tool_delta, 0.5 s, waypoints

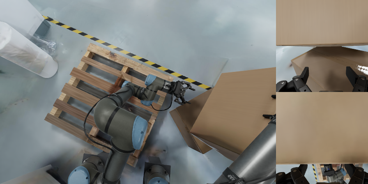R 495 631 76, -21 97 13, -52 0 -85, 88. L 301 968 184, 91 25 -32, -35 10 -93, 88. Camera 1326, -5 97 22, 100 6 0

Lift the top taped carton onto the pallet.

R507499497499499500500 L499500501500500500500
